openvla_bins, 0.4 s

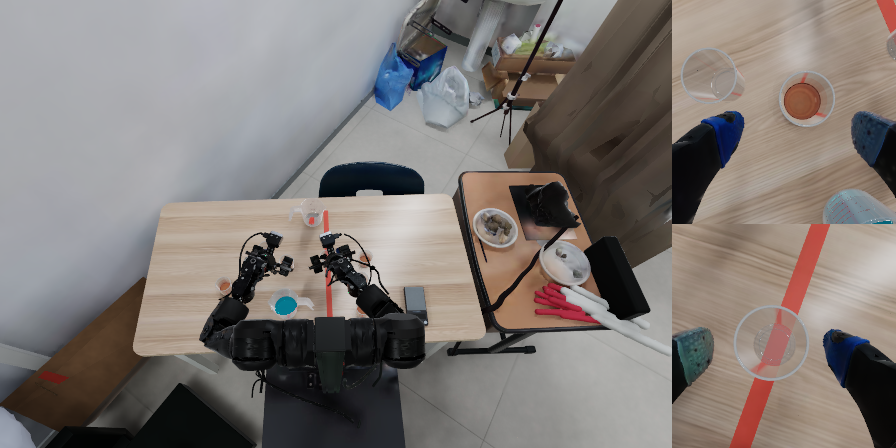R -33 109 1318, -25 -14 96, 93 -32 20, 70. L -197 114 1259, 20 -6 98, 93 34 -17, 70. Camera 1276, 2 -50 -87

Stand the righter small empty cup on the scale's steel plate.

127 128 128 128 128 128 191 128 125 128 129 128 127 191
